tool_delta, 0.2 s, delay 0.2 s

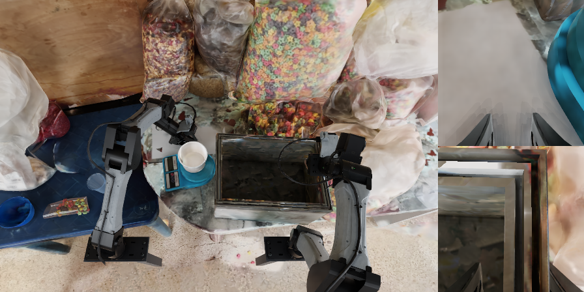R 340 759 351, -1 84 54, 100 1 0, 47. L -89 925 512, 74 63 -24, -25 -9 -97, 29. Camera 943, 2 88 47, 100 -2 0

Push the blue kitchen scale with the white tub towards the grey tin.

R500500500500500500501 L507502498499502499501
